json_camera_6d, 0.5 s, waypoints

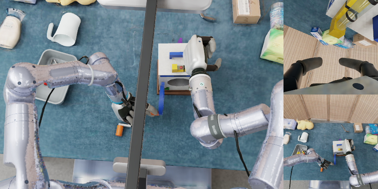R 221 -118 1064, 77 -8 63, -45 -77 45, 30, tips 2 100 114, -10 127 139, -17 88 82, -34 80 76, -54 84 76. L 39 63 1161, 95 28 16, -23 23 95, 30, tips -9 98 123, 7 124 147, 12 80 78, 30 77 73, 48 81 67. Camera 1221, 0 -30 -95
{"right": {"position": [0.221, -0.118, 1.064], "rotation": [-0.450, 0.636, 0.627, -0.454, -0.768, 0.452], "gripper": 0.030, "thumb": [0.002, 0.100, 0.114], "index": [-0.010, 0.127, 0.139], "middle": [-0.017, 0.088, 0.082], "ring": [-0.034, 0.080, 0.076], "little": [-0.054, 0.084, 0.076]}, "left": {"position": [0.039, 0.063, 1.161], "rotation": [-0.224, 0.933, -0.281, -0.227, 0.231, 0.946], "gripper": 0.030, "thumb": [-0.009, 0.098, 0.123], "index": [0.007, 0.124, 0.147], "middle": [0.012, 0.080, 0.078], "ring": [0.030, 0.077, 0.073], "little": [0.048, 0.081, 0.067]}}

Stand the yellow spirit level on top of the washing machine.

{"right": {"position": [0.283, -0.095, 1.050], "rotation": [-0.327, 0.713, 0.619, -0.668, -0.638, 0.382], "gripper": 0.028, "thumb": [0.002, 0.100, 0.113], "index": [-0.010, 0.126, 0.139], "middle": [-0.017, 0.088, 0.082], "ring": [-0.034, 0.080, 0.076], "little": [-0.054, 0.084, 0.076]}, "left": {"position": [0.067, 0.065, 1.157], "rotation": [0.041, 0.953, -0.299, -0.236, 0.300, 0.924], "gripper": 0.000, "thumb": [-0.009, 0.098, 0.124], "index": [0.007, 0.124, 0.147], "middle": [0.012, 0.080, 0.078], "ring": [0.030, 0.077, 0.073], "little": [0.048, 0.081, 0.067]}}
